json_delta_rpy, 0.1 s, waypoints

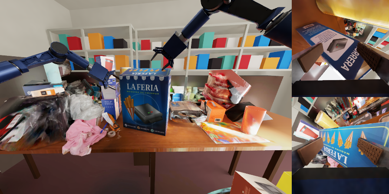R 589 -76 426, 63 51 -58, 5 -78 -63, 75. L 647 176 304, 44 -68 -59, 61 -25 75, 75. Base. Camera 2 1 401, 96 -2 -28, -2 -100 -1

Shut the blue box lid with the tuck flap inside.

{"right": {"position": {"x": 2.9, "y": -1.8, "z": -4.0}, "rotation": {"roll": 0.1, "pitch": 0.0, "yaw": 0.4}}, "left": {"position": {"x": -0.1, "y": -0.1, "z": 0.3}, "rotation": {"roll": 0.2, "pitch": -0.5, "yaw": -0.4}}, "base": {"forward": -0.3, "left": 0.1, "turn_left": -0.1}}
